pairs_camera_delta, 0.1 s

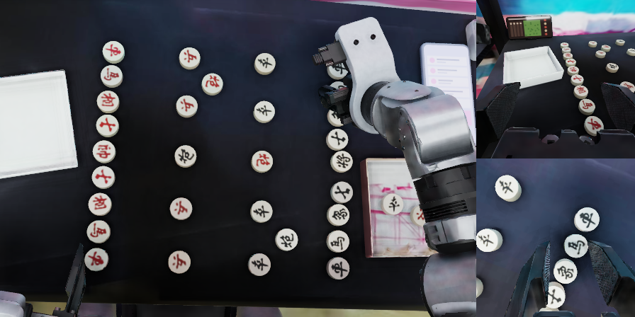R 122 -86 717, -28 -27 92, 93 -33 18, 35. L -204 89 584, 12 -87 48, 98 18 8, 82. Camera 701, 11 -20 -97

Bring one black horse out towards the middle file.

R: position x=+8 y=+0 z=+6 rotation rx=+0.4 ry=+0.0 rz=+0.1 grip=+1 | L: position x=+0 y=+0 z=+0
